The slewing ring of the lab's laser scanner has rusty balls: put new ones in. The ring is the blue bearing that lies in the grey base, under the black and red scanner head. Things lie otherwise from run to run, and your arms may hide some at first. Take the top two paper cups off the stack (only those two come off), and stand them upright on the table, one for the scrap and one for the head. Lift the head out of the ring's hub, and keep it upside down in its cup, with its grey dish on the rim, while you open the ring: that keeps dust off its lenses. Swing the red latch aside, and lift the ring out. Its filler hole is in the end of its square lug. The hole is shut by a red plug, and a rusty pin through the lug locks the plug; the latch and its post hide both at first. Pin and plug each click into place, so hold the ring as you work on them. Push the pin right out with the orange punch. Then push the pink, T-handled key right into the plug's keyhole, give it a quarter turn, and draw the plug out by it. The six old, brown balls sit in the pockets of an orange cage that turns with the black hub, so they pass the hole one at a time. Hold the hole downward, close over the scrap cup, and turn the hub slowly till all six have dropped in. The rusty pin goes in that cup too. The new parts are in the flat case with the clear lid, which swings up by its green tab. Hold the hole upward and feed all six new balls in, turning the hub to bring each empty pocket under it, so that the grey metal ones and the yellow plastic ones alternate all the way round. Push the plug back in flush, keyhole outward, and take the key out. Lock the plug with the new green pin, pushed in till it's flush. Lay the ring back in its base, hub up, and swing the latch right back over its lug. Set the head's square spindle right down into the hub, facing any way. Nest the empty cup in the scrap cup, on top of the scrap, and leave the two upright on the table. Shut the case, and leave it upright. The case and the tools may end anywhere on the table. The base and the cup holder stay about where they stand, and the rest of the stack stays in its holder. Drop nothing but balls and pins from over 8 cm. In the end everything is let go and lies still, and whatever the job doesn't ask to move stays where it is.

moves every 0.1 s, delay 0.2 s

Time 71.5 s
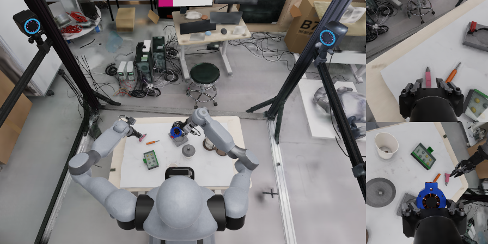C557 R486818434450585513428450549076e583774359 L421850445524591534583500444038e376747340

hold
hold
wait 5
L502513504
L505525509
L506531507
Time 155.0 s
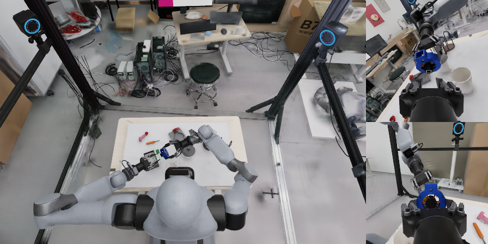C557 R467817392411528465463500593076e584789345 L457826390566545560543542420039e359740291

L472535511480500509500
L473535512480500509487
L473535512480499509487
L476530512482499507491
L479527511484499506500
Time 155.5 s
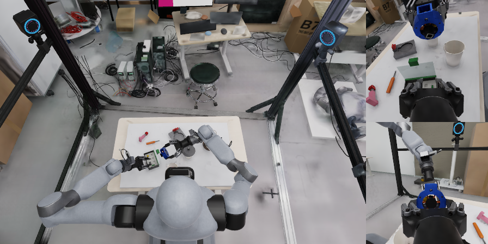C557 R467817392411528465463500593076e584789345 L443846391557574534537514408028e360748294

L485520509490499505500
L491512507494499503500
L496506502497500501500
L499502502
hold
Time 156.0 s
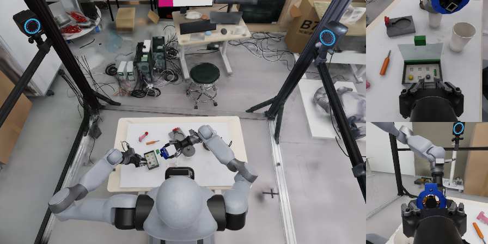C557 R467817392411528465463500593076e584789345 L436855394552583521538500407027e364759300

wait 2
L506509502
L511517504
L511517503
L507513503
L503508503
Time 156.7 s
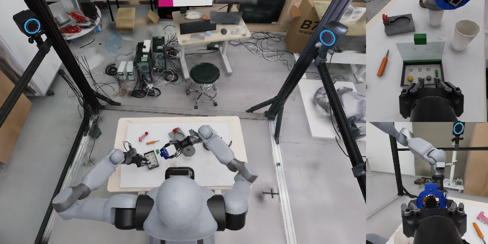C557 R467817392411528465463500593076e584789345 L440860395552583521537500407027e366763302

L503505501
L500502501500500500474
L500501501500500500474
L500501500500500500484
L500501500500500500488
